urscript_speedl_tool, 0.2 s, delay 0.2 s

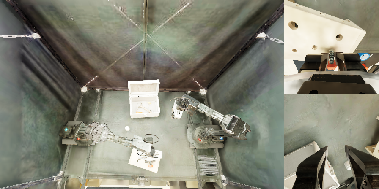R 239 956 286, -16 95 -28, -21 -31 -93, 32. L 62 989 -23, 10 95 -29, 100 -9 3, 11. Camera 1137, 1 90 44, 100 -1 0

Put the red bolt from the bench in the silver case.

speedl(in_tool([0.000, 0.000, 0.000, 0.00, 0.00, 0.00]), a=5) # right
rq_move(102) # right
speedl(in_tool([0.114, -0.014, -0.030, 0.06, 0.01, 0.46]), a=5) # left
rq_move(255) # left
